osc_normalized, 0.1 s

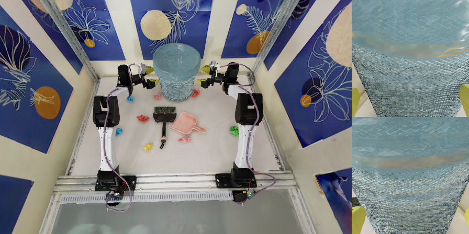R 576 -162 183, 32 95 -5, 95 -32 -2, 96. L 587 112 177, 31 -95 -4, -95 -31 2, 97. Camera -108 -5 846, 51 0 -86, -2 -100 -1

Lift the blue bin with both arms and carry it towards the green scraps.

[0.001, -0.005, -0.009, 0.000, -0.006, 0.009, -1.00, 0.000, 0.000, 0.000, 0.000, 0.000, 0.000, -1.00]
